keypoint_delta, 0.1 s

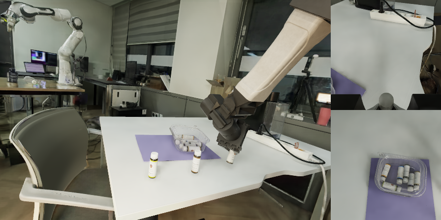R 273 232 543, 60 48 64, 73 1 -69, 20. Camera 307, 2 20 98, 99 -12 0

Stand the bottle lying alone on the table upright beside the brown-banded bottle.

R495527500524454505514453512
